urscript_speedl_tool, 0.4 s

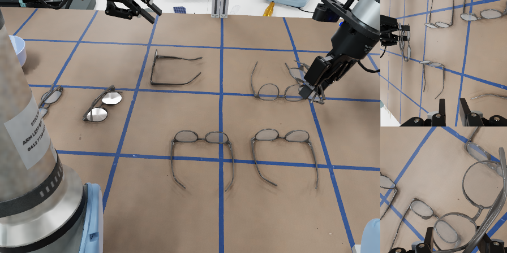R 275 448 543, -35 94 -4, 76 31 57, 53. L -79 329 668, 73 68 -3, -68 73 -6, 20. Camera 572, 1 72 70, 100 -1 0

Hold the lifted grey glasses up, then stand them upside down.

speedl(in_tool([0.194, -0.174, 0.066, 0.59, 0.29, 0.07]), a=5) # right
rq_move(220) # right
speedl(in_tool([0.010, -0.086, 0.163, 0.00, 0.00, 0.00]), a=5) # left
rq_move(198) # left
